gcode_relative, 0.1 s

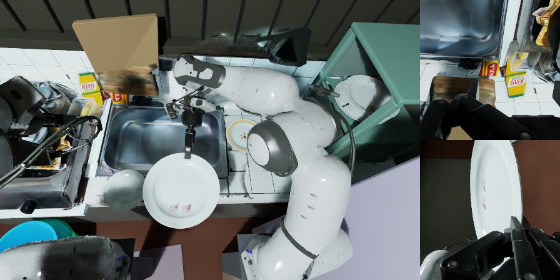R 327 2 341, -93 12 -34, 33 -5 -94, 5. L 352 369 516, 51 2 -86, -3 100 1, 88. Camera 1 -3 1054, 48 -10 -87, -4 -100 9

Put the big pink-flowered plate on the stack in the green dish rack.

T1 G91 G1 X-1.9 Y-7.1 Z5.9 A-0.1 B0.0 C4.1 S0.3
T2 G91 G1 X0.0 Y0.0 Z0.0 A0.0 B0.0 C0.0 S88.8
